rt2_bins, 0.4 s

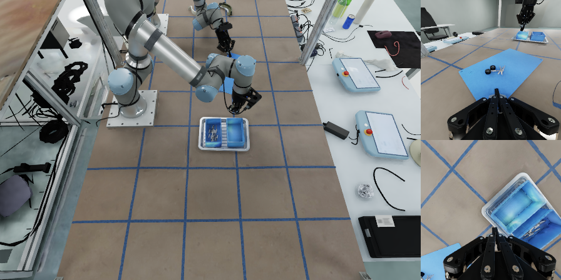R 560 -455 88, 0 0 -100, -70 -71 0, 4. L 554 42 16, 36 -75 -56, -90 -43 0, 0. Camera 419 -1112 993, 0 48 -88, 100 -1 0

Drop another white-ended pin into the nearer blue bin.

0 66 76 124 128 127 60 255 128 128 128 128 128 128 255
